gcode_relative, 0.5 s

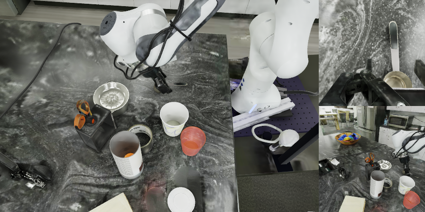R 360 16 25, -48 -9 -87, -22 98 2, 67. Camera 426 573 722, -4 -55 -83, -100 7 0

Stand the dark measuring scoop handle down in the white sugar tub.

G91 G1 X12.2 Y3.9 Z0.7 A-1.8 B8.1 C-0.2 S66.1
